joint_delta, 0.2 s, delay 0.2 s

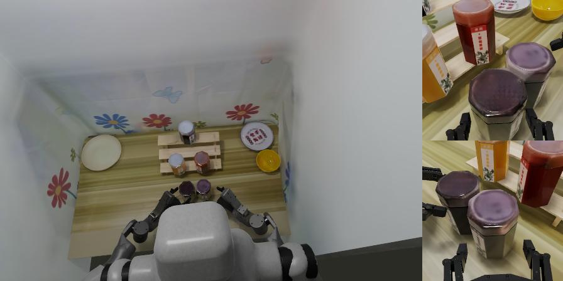R joints -33 23 -17 -115 1 11 19, 307 -39 97, 64 65 -42, 72 -70 0, 72. L joints 26 47 24 -116 -24 5 -8, 326 101 88, 65 -63 -42, -69 -72 1, 71. Camera -5 -27 1267, 45 -2 -89, -8 -100 -2

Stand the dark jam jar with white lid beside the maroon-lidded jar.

R500500500500500500500501 L563546461467481475508501
